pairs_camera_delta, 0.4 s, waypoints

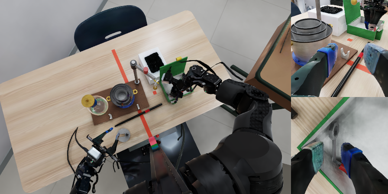R 137 -18 750, -32 36 88, 35 -82 46, 18. L -130 149 609, 59 -80 11, 81 57 -13, 32. Camera 770, 0 -20 -98

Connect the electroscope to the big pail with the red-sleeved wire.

R: position x=-4 y=+4 z=+17 rotation rx=-0.1 ry=-0.2 rz=-0.8 grip=+1 | L: position x=+0 y=+0 z=+0 rotation rx=+0.1 ry=-0.1 rz=+0.0 grip=-1
